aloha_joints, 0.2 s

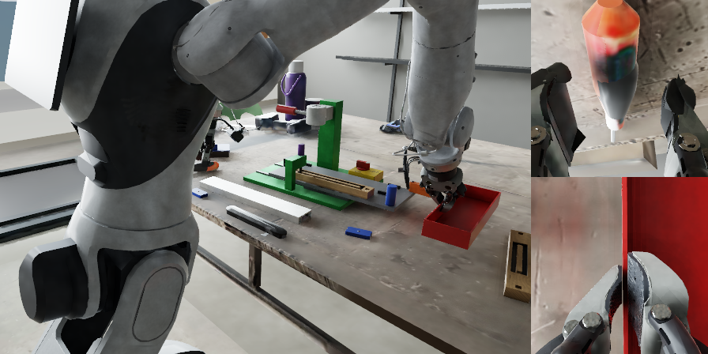R joints 57 -44 -95 -105 39 5 2, 467 -401 78, 56 7 -83, 12 -99 0, 3. L joints 18 -26 -6 -108 9 21 -83, 312 310 37, -16 6 -99, -38 -92 0, 54. Camera -370 -711 445, 64 68 -36, 73 -68 0
[0.316, -0.458, -0.096, -1.879, 0.156, 0.364, -1.451, 0.45, 1.002, -0.775, -1.657, -1.833, 0.679, 0.085, 0.031, 0.03]

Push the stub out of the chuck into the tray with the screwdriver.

[0.284, -0.453, 0.008, -1.872, 0.135, 0.368, -1.374, 0.46, 1.223, -0.790, -1.709, -1.890, 0.671, 0.049, 0.163, 0.00]
